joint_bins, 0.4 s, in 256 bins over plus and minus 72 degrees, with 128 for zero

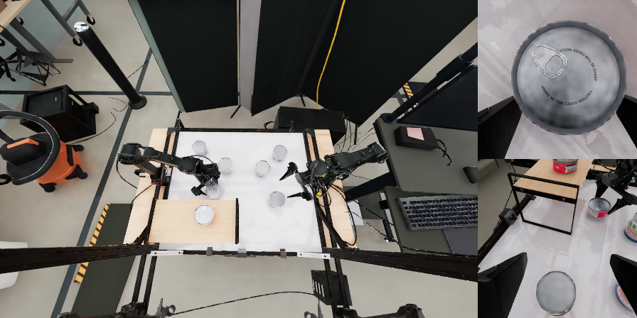R joints 21 45 47 -38 0 1, -91 -207 240, -28 77 -58, 94 34 0, 79. L joints 1 87 43 -29 16 42, -46 166 35, -28 -29 -92, -72 69 0, 78. Camera -305 -3 1023, 41 1 -91, 2 -100 -1

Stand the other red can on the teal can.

128 128 128 128 128 128 255 125 115 157 87 127 123 199
